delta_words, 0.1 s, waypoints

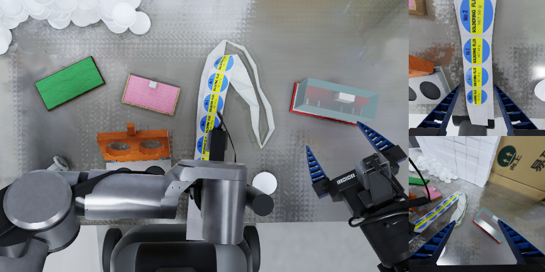R 270 639 28, -28 55 79, 88 -18 44, 98. L 29 822 -54, -10 99 8, 99 11 -12, 75. Camera 839, 4 100 6, 100 -4 0

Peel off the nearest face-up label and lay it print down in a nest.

R left 17 down 20 near 6 tipaway 7 ccw 12 tipright 11 close 11 L left 1 down 2 near 1 tipaway 0 close 36
